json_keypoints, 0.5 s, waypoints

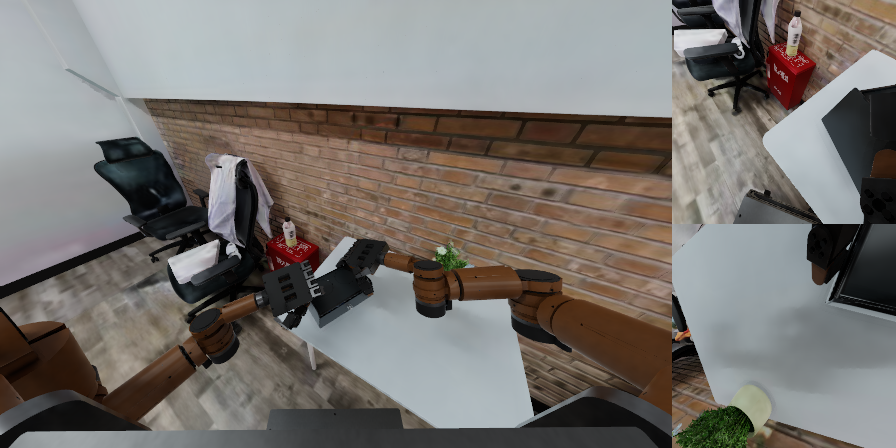R 598 -111 91, -13 -27 -95, -97 -14 18, 113, tips -84 -38 169, -161 -185 131, -129 -201 138, -37 -90 44, -19 -109 35. L 499 88 110, 36 -6 -93, 80 -50 34, 0, tips -95 88 132, -90 102 132, -44 74 93, -37 90 43, -18 109 36. Base. Camera 91 0 717, 82 -1 -57, -1 -100 0
{"right": {"points": [613.6, -78.7, 204.9, 662.5, -102.0, 78.8, 532.6, -120.9, 102.4], "thumb": [-84.2, -38.5, 168.6], "index": [-161.1, -185.3, 130.7], "middle": [-128.9, -201.1, 137.6], "ring": [-36.8, -90.2, 43.6], "little": [-19.0, -109.2, 34.5]}, "left": {"points": [456.0, 94.5, 221.8, 507.2, 82.9, 113.4, 491.2, 92.8, 106.7], "thumb": [-94.7, 88.4, 132.0], "index": [-90.2, 102.0, 132.0], "middle": [-43.8, 74.5, 93.1], "ring": [-36.9, 90.4, 42.6], "little": [-18.2, 109.0, 35.5]}, "base": [0.0, 0.0, 0.000]}

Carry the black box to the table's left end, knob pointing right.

{"right": {"points": [632.3, -65.8, 198.2, 680.5, -84.0, 72.2, 558.1, -115.8, 95.6], "thumb": [-83.0, -38.4, 168.5], "index": [-161.1, -185.2, 130.5], "middle": [-128.9, -201.0, 137.5], "ring": [-36.9, -90.2, 43.4], "little": [-19.2, -109.3, 34.2]}, "left": {"points": [455.5, 87.7, 214.6, 507.2, 82.2, 106.0, 490.1, 90.2, 99.3], "thumb": [-94.7, 88.3, 132.2], "middle": [-43.9, 74.4, 92.9], "ring": [-37.3, 90.7, 42.0], "little": [-18.1, 109.0, 35.8]}, "base": [0.0, -0.1, -0.001]}
